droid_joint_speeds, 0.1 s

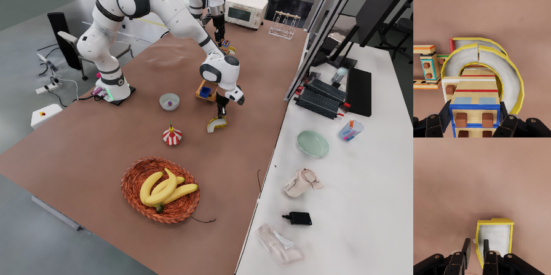R joints 18 37 -11 -101 9 137 -30, 649 -421 50, 1 0 -100, 56 -83 1, 21. L joints -56 18 2 -108 17 133 111, 442 38 215, 26 3 -97, -11 99 0, 64. Camera 851 -1151 851, -20 55 -81, 90 43 7

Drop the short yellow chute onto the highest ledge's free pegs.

[-0.01, 0.05, 0.01, 0.00, 0.01, 0.05, -0.01, 0.77, 0.00, 0.00, 0.00, 0.00, 0.00, 0.00, 0.00, 0.73]
